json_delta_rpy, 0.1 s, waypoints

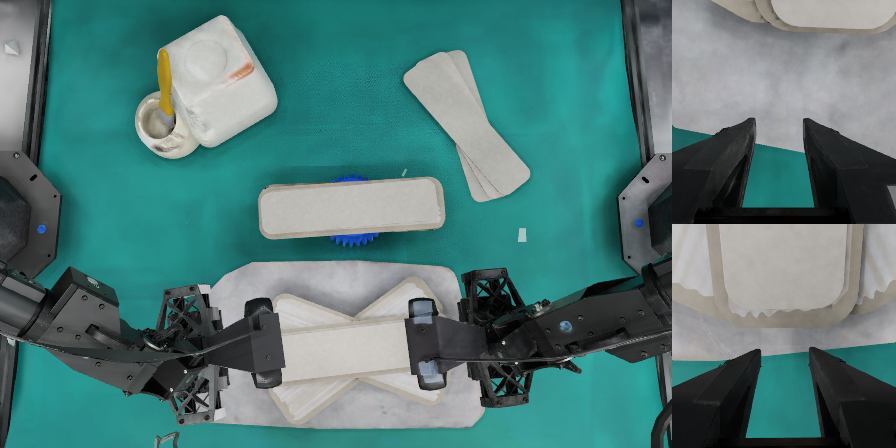R -143 -165 47, -1 16 -99, 99 11 1, 25. L -158 153 47, 5 -16 -98, -99 -16 -3, 24. Camera -153 3 811, 20 0 -98, 1 -100 0

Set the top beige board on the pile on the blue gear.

{"right": {"position": {"x": 0.0, "y": 0.0, "z": 0.6}, "rotation": {"roll": -0.7, "pitch": 0.3, "yaw": 0.2}}, "left": {"position": {"x": -17.4, "y": -14.6, "z": 0.8}, "rotation": {"roll": 0.3, "pitch": 1.3, "yaw": -1.3}, "grip": 0.34}}
